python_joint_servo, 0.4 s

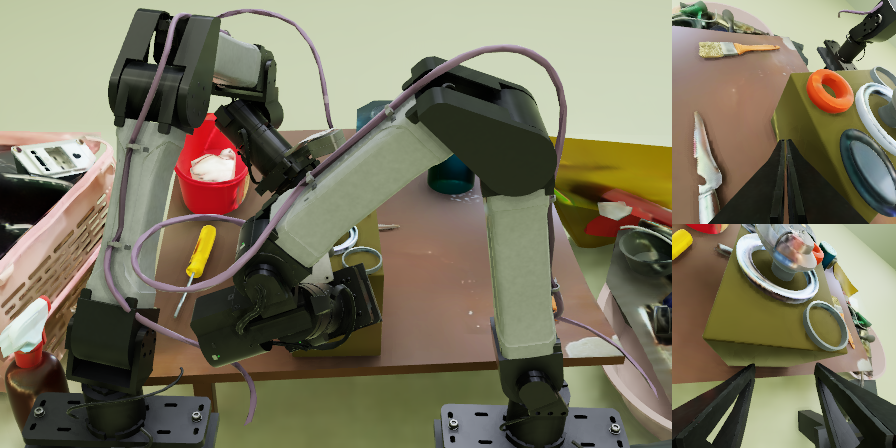R joints 92 100 56 -68 50 88, 123 -12 100, 77 -22 -59, 5 -91 41, 60. L joints -14 128 97 -78 52 94, 323 12 99, -39 -71 -59, -92 27 28, 1. Camera -670 -36 766, 82 3 -57, 4 -100 0
right.servo_j([1.602, 1.749, 0.972, -1.190, 0.877, 1.543])
right.gripper.move(0.060)
left.servo_j([-0.252, 2.240, 1.694, -1.353, 0.900, 1.633])
left.gripper.move(0.001)

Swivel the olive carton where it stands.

right.servo_j([1.572, 1.735, 0.967, -1.148, 0.965, 1.505])
right.gripper.move(0.059)
left.servo_j([-0.274, 2.234, 1.646, -1.481, 0.896, 1.644])
